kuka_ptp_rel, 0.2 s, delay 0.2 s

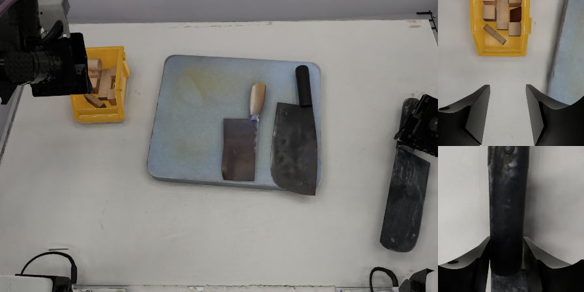R joints -19 96 47 -7 -7 13, 350 -394 41, 56 -5 -83, -37 -91 -19, 39. L joints -2 87 76 -40 -3 -1, 386 302 205, 62 4 -78, 6 -100 0, 49. Camera 1 8 736, 43 3 -90, 1 -100 -3

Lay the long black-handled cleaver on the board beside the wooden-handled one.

R: PTP_REL {A1 0.82, A2 -1.20, A3 2.69, A4 -2.35, A5 0.09, A6 0.20}
R: GRIP(0.0)
